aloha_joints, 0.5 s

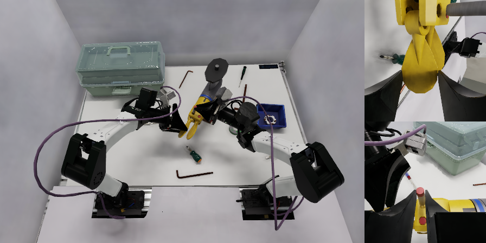R joints 29 78 34 50 -31 5, 307 -25 236, 49 87 8, 87 -49 -4, 12. L joints -24 87 56 -18 47 -28, 254 42 157, 11 -85 -52, -30 -53 80, 52. Camera -167 25 946, 50 2 -87, -1 -100 -2
[-0.426, 1.516, 0.970, -0.315, 0.823, -0.492, 0.64, 0.511, 1.370, 0.592, 0.869, -0.542, 0.089, 0.14]

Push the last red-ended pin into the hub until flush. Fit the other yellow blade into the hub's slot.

[-0.426, 1.517, 0.964, -0.288, 0.821, -0.492, 0.13, 0.511, 1.375, 0.592, 0.873, -0.542, 0.089, 0.00]
